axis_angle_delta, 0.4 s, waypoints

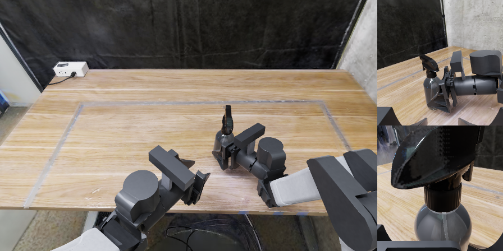R 478 -77 45, 78 59 -18, 60 -80 -4, 56. L 330 3 157, 75 -65 -10, -66 -75 -7, 47. Camera 34 21 635, 69 1 -73, 1 -100 -1

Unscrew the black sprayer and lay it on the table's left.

right position: -2.9 1.1 1.8; rotation: 0.08 -0.08 0.99 23.9; gripper: 1.5
left position: 0.0 0.0 0.0; gripper: 4.7
